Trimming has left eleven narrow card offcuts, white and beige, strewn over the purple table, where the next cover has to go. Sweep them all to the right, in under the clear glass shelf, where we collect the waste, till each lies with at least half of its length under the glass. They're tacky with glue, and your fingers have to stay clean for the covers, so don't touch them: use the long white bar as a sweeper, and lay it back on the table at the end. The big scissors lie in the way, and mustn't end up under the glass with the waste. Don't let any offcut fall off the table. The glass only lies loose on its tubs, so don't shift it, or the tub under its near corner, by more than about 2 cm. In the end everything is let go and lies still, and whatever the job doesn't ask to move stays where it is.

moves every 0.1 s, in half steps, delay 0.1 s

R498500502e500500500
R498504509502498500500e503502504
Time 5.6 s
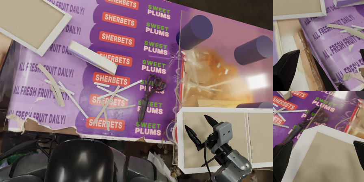C574 R593634245464560572591507540082e579621183 L424636262545560566583499445082e423628199

R493508518504496499500e503504506
R487512529506492497500e506508511
R479514539507490496500e509510515
R473516548509486496500e510512520
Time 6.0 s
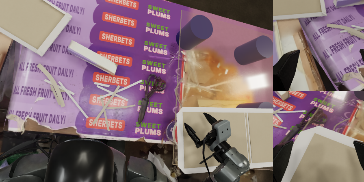C574 R593636248465559573591505541082e580621184 L424636262545560566583499445082e423628199

R466518558509486496500e511512522
R458518565512484498500e514512528
R448516569516482497500e512512530
R441514573518482498500e512512532
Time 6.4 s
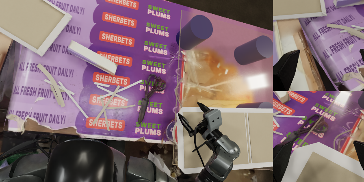C574 R588639257461556574588499547082e582624188 L424636262545560566583499445082e423628199

R433510576520482498500e513510534
R424504578520484500500e512510538
R417502573521484504500e512508540
R410498571522486506500e510506541
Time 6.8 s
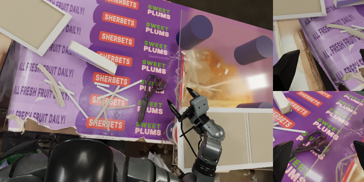C574 R578641271456547576584492554082e584626194 L424636262545560566583499445082e423628199

R405494566522488508500e508502541
R401490558520490510500e508500543
R402488550519492513500e507496544
R407486543517496513500e504492542
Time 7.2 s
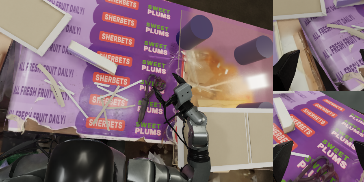C574 R564640282450535579581487557082e586626201 L424636262545560566583499445082e423628199

R411488536513500516500e504490540
R420490528509504517500e501488538
R429494520505508517500e501484536
R442498514501512516500e500482533
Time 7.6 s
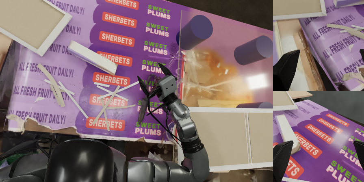C574 R550637289449524583583488554082e586625208 L424636262545560566583499445082e423628199

R453504509497518517500e498480531
R469508506493522516500e497478527
R482516502491526514500e496476523
R496522499486530511500e496476519
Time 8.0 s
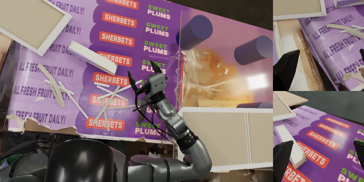C574 R542638291457521588589495545082e586622213 L424636262545560566583499445082e423628199

R507526493485534509500e495478517
R518530488481536508500e496478513
R529534484481538506500e496478509
R535532481480540504500e495478507
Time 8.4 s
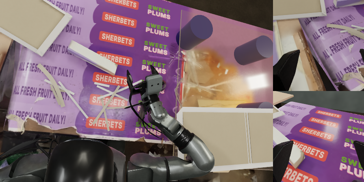C574 R544641291475527593597502526082e585618216 L424636262545560566583499445082e423628199

R542534475480540502500e497480505
R545534471480540500500e496482501
R547532468480540500500e496482499
R542526467482536500500e496484501
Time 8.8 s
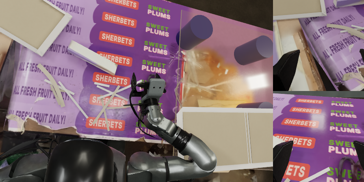C574 R551647287498537593600503501082e585614217 L424636262545560566583499445082e423628199

R542526465482534500500e498486498
R540524466483530497500e497488496
R533516471487526498500e498490498
R526512475489522498500e498492498
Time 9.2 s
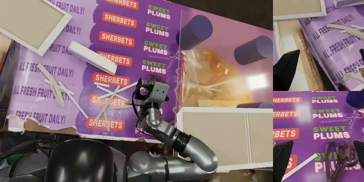C574 R559651281516547587598501481082e584612217 L424636262545560566583499445082e423628199

R519510480492516500500e498494498
R511506486496510499500e500496498
R505502493e500498498
R500496498
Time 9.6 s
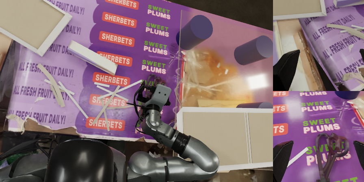C574 R562653278525551582596498472082e584611217 L424636262545560566583499445082e423628199

R496492503
R496492503
R496492503
R498496500
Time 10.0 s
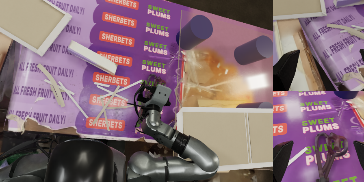C574 R562652278525551582596498471082e584611217 L424636262545560566583499445082e423628199

R498496500
hold
hold
hold
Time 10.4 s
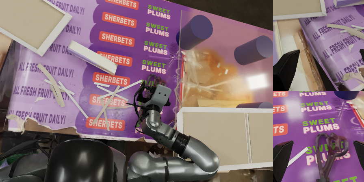C574 R562652278525550583596499472082e584611216 L424636262545560566583499445082e423628199

hold
R499506496498500500500
R498514492496500501500
R497532484489498504489
R495548476485498507489
R491564467480498510483
R488574462478496511488
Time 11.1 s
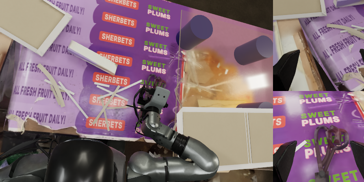C574 R562657275524556579596499472070e584612216 L424636262545560566583499445082e423628199

R486576462476496511486
R488572462475496509491
R491562467479498506493
R494558471481500506500
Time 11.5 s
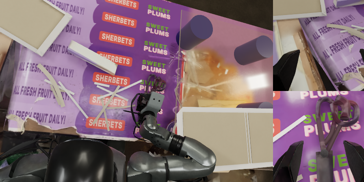C574 R560669268519567571596500474053e585616217 L424636262545560566583499445082e423628199

R494546479485500505500
R497536486489500504500
R498522490492500502500
R498518492
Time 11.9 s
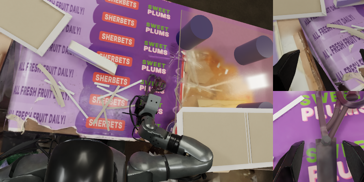C574 R559676266517573566596501474051e585619218 L424636262545560566583499445082e423628199

R499510494
R499508494
R499506496
R501506496
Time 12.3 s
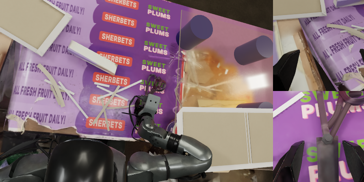C574 R559677265517573566597501474051e585620218 L424636262545560566583499445082e423628199

R499506496
R499504496
R499502496
R499502496
R500502498
R500502498
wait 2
R500500498500500500491
R500496498500500500491
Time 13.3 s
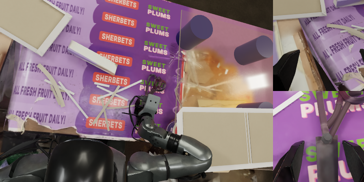C574 R559677265517574565597501474049e585620218 L424636262545560566583499445082e423628199

R500496498500500500460
R500498500498500500460
R498498502500500500472
R500498502500500500471
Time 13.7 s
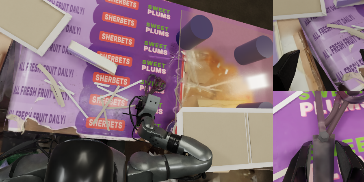C574 R559677265517574565597501474030e585619218 L424636262545560566583499445082e423628199

R500498502502500500471
R498488509504498499490
R498478513506498499490
R493460538514492497490
R488442564522488498490
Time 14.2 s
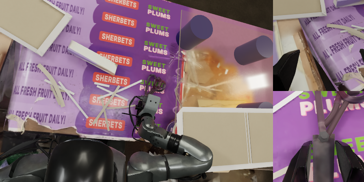C574 R559677265517575564597500475030e585619219 L424636262545560566583499445082e423628199

R478438608530478496490
R475444633528474497490
R469462655524468497490
R475470662518468498490
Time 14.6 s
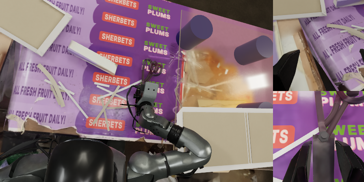C574 R554670281506566575600501490030e583620225 L424636262545560566583499445082e423628199

R478480657512470498490
R487478649510472498490
R492478636510476498490
R496478627508478498490e442516568
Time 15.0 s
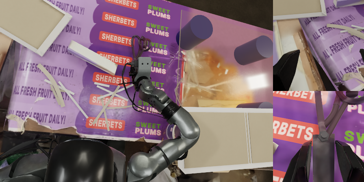C574 R547671305489565575599503512030e577624239 L424636262545560566583499445082e423628199

R498480613507484496490e437516563
R498476606510486498490
R504480591510492498490
R507492576510496498490
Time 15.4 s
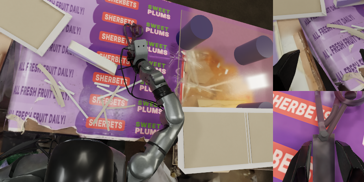C574 R543674321479567571597503525030e566628249 L424636262545560566583499445082e423628199

R510506553507500496490
R512508540507502496490
R513504524506504497490
R513502514504504497490
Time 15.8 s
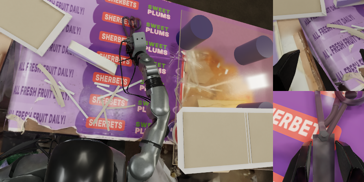C574 R543677329477565572596503527030e556630255 L424636262545560566583499445082e423628199

R509500506501502496516
R507500505501502496516
R507500503501502494514
R508500500
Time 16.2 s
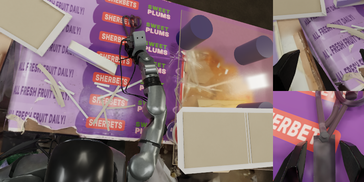C574 R542677330477564574596504527043e553631255 L424636262545560566583499445082e423628199

R508500500
R508500500
R508500500
R505500495
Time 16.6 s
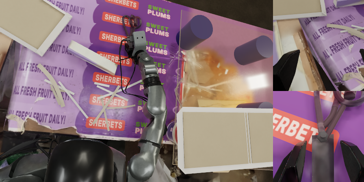C574 R543677330478564574596502527044e554631255 L424636262545560566583499445082e423628199

R507500493
R504498481
R503498473
R501498455
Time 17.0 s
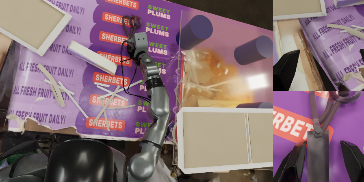C574 R546677329481564574597499526045e558631253 L424636262545560566583499445082e423628199

R499498443
R494498440499496506500
R488500441499494506500
R487502456499494506500
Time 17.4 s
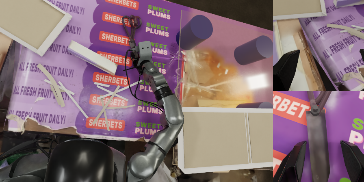C574 R550677320482564575597498524045e569630247 L424636262545560566583499445082e423628199

R485502466499496506500
R486502480497498505460
R487502488497498505460
R495502495498500502469
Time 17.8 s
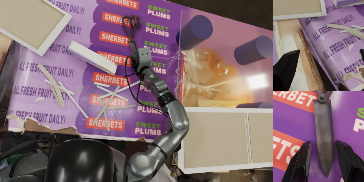C574 R549677315480564575596500527028e573630243 L424636262545560566583499445082e423628199

R498500498498500502477
R500500498498500502477
R499500496498500502477
R498498498
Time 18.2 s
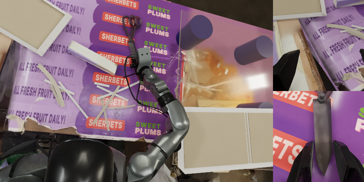C574 R548677315479564574596500527024e573630243 L424636262545560566583499445082e423628199

R498496500
R494492511
R492488522
R488484541
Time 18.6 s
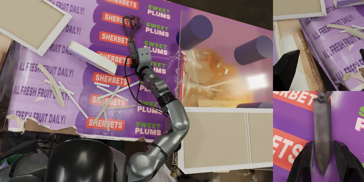C574 R548677315480565573596500526024e572630244 L424636262545560566583499445082e423628199

R484482554
R484484564
R489488567
R495490558506502499490
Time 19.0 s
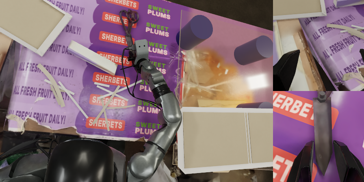C574 R545677322478566572596503527024e565630250 L424636262545560566583499445082e423628199

R503494546506502497490
R506496531506502497490
R507498523505502495490
R500500500500500500490
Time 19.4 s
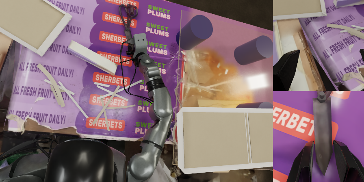C574 R544677327478565572596503526024e558630254 L424636262545560566583499445082e423628199

R500500500500500500490
R544484493500508498490
R512490487
R499492494e513494495
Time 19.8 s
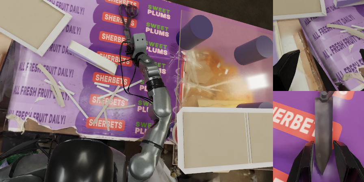C574 R543677327477566572596505527024e558631254 L424636262545560566583499445082e423628199

R494494501
R494494503
R496494503
R496494503
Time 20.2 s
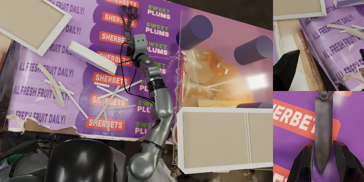C574 R543677326477567571596505526024e559630253 L424636262545560566583499445082e423628199

R496494503
R496494503
R496492503
R496490503504498499490
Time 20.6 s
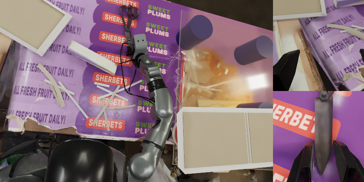C574 R543677326478566571596504526024e559630253 L424636262545560566583499445082e423628199

R497486505506500499490
R498482509508500498490
R495478517510500498490
R496474523512500498490
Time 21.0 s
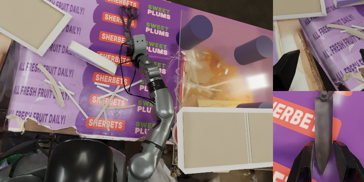C574 R543677326478567571596503527024e559630253 L424636262545560566583499445082e423628199

R496478529512500498490
R494478534512500500490
R496482531512500500490
R503486526510500498490
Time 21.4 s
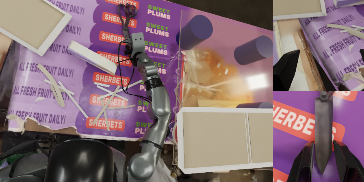C574 R541677328477566572596503528024e556630254 L424636262545560566583499445082e423628199

R504486520510500498490
R505488515507502496490
R502488512506500499522
R502488512506500499522
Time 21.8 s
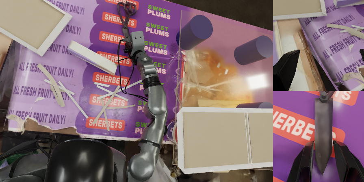C574 R541677330477564573596503528025e554631255 L424636262545560566583499445082e423628199

R504488509506500497518
R504488507506500497500
R502488508506500497500
R502488508
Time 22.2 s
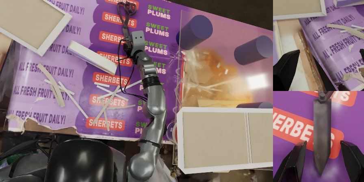C574 R541677330477564574596503527044e553631255 L424636262545560566583499445082e423628199

R501490506
R501488504
R500486500
R502478498502500500511
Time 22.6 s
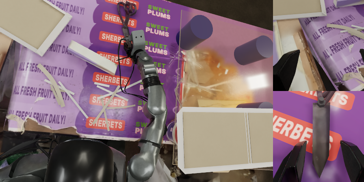C574 R542676331478563575596501527044e554630255 L424636262545560566583499445082e423628199

R499472494502500502511
R494464491505500503514
R492462491503500506508
R490468492503498506508
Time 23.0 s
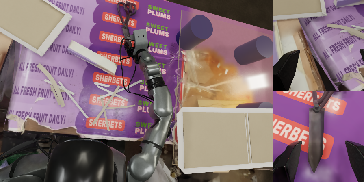C574 R543671330480561577596499527060e558628254 L424636262545560566583499445082e423628199

R490476492
R493484495
R493492497
R494496501
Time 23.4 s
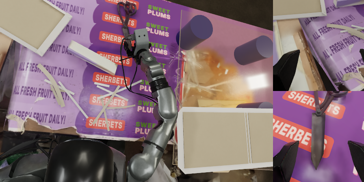C574 R543667329478560577596499528066e561627253 L424636262545560566583499445082e423628199

R496496501
R496496501
R494496501
hold
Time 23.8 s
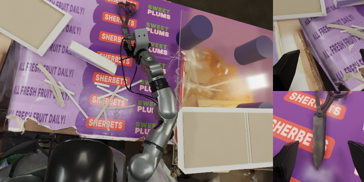C574 R542667329478560577596500528066e561626253 L424636262545560566583499445082e423628199

hold
hold
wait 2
R485498499500494502500e498498500
R447490498503480504500e491492506
